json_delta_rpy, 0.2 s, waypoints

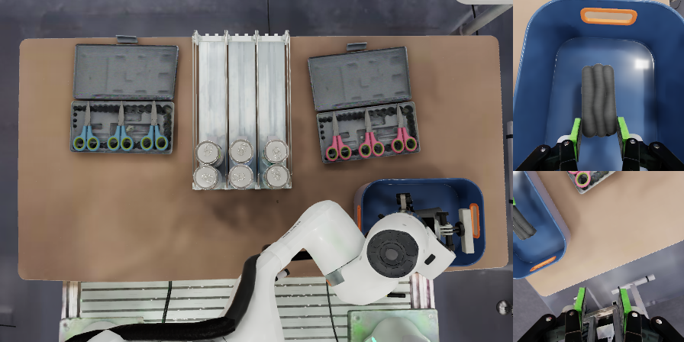R 513 -565 241, -1 -2 -100, 90 -45 0, 43. L 358 -373 67, 4 -49 -87, -100 -8 0, 43. Camera 442 1 856, 5 -3 -100, -1 -100 3

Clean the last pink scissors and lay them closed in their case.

{"right": {"position": {"x": 0.3, "y": 0.3, "z": -0.6}, "rotation": {"roll": -0.3, "pitch": 0.5, "yaw": 0.0}, "grip": 0.50}, "left": {"position": {"x": -1.0, "y": -0.8, "z": -27.0}, "rotation": {"roll": -0.4, "pitch": 0.0, "yaw": -0.3}, "grip": 0.03}}
